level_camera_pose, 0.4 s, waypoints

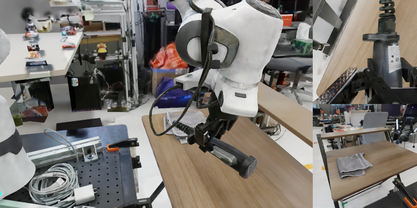R 137 363 503, -13 97 22, 78 -4 63, 44. Camera 497, 0 44 90, 100 0 0
R534591376487597522578496563044

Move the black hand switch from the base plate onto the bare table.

R554613372486597519581500559004
